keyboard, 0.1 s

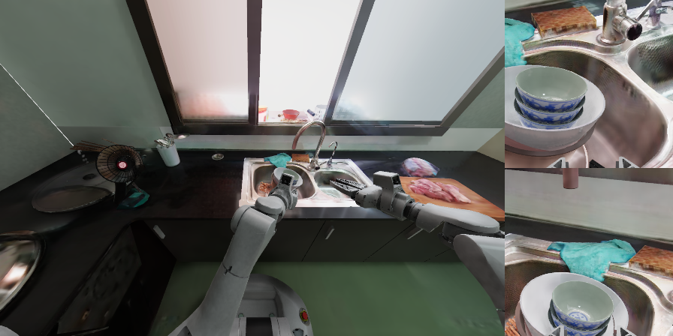R 374 439 453, -36 38 85, 92 0 39, 28. L 181 493 457, 43 52 74, 87 -3 -49, 27. Base. Camera 615, 0 62 78, 100 0 0

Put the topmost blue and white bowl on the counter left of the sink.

B 5 1 0.0
